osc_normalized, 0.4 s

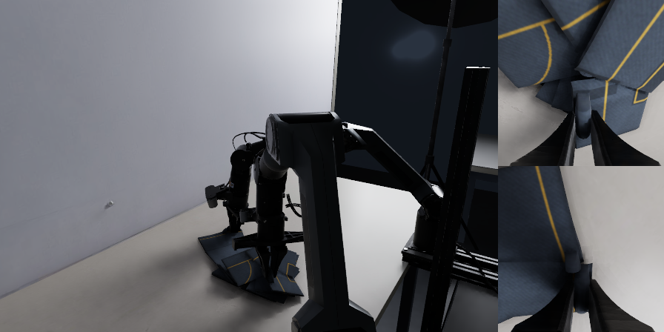R 486 -114 19, 15 1 -99, 70 -70 10, 11. L 250 58 56, -4 9 -100, -61 -79 -4, 12. Camera -127 648 513, 56 -77 -30, -81 -59 0

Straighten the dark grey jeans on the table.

[0.066, 0.100, -0.005, -0.097, -0.113, 0.170, 1.00, -0.100, -0.155, -0.012, -0.013, 0.009, 0.410, 1.00]
